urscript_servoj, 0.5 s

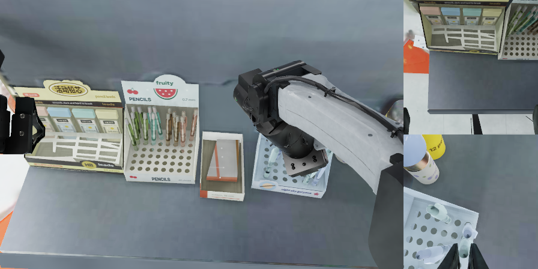R joints 25 112 90 -80 34 114, 336 -201 134, 8 -58 -81, -100 -8 -4, 11. L joints 12 76 98 -83 7 11, 276 287 324, 49 -2 -87, -1 -100 1, 98. Camera 10 16 706, 56 0 -83, 0 -100 0
servoj([0.4327, 1.9513, 1.5736, -1.3896, 0.5965, 1.9896]) # right
rq_move(226) # right
servoj([0.2133, 1.3332, 1.7126, -1.4553, 0.1198, 0.1855]) # left
rq_move(0) # left

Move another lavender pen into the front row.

servoj([0.4333, 1.8349, 1.5780, -1.4088, 0.5922, 1.9777]) # right
rq_move(211) # right
